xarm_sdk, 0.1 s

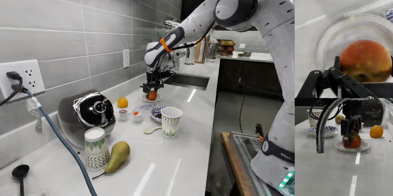R 563 -395 23, 0 1 -100, 50 87 0, 77. Camera 359 491 401, 23 -89 -40, -96 -27 3
arm.set_servo_cartesian([562.9, -394.6, 23.3, 179.8, -0.3, 150.3])
arm.set_gripper_position(743)

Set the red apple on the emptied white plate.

arm.set_servo_cartesian([562.8, -394.6, 23.2, 179.7, -0.3, 150.4])
arm.set_gripper_position(850)
